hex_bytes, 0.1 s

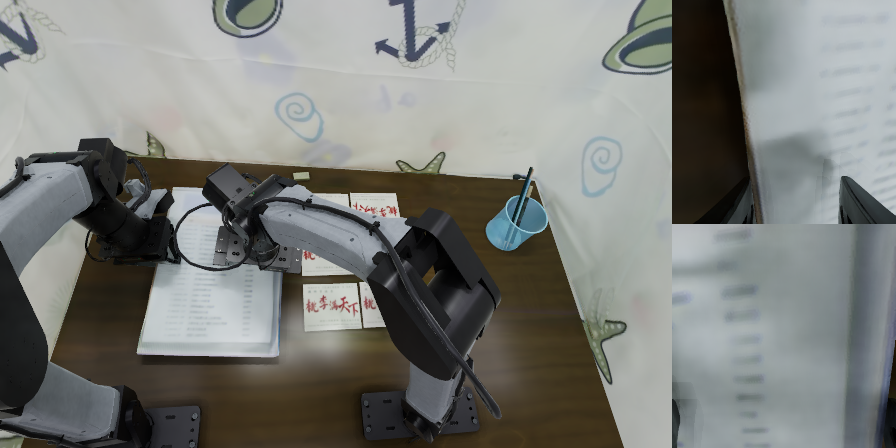R -69 655 268, -13 99 10, 99 13 -3, 98. L -232 645 260, 28 96 -2, 96 -28 1, 41. Camera 706, 10 87 47, 99 -12 0

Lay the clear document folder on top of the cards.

81086D7D680A7F37F500081787F81C7FC8087E696C
